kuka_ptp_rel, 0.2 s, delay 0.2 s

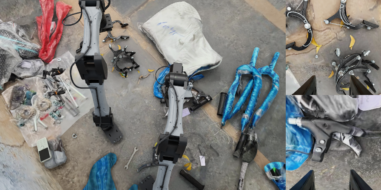R joints 46 140 135 -89 0 68, 314 115 98, -5 -5 -100, -37 -93 6, 40. L joints 54 121 128 -89 -3 -15, 244 564 202, 5 15 -99, 94 -35 0, 39. Camera 67 -7 1068, 16 22 -96, 81 -59 0

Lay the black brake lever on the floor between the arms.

R: PTP_REL {A1 -0.77, A2 -1.83, A3 -2.97, A4 1.22, A5 -0.18, A6 -8.96}
R: GRIP(39.9)
L: GRIP(40.3)
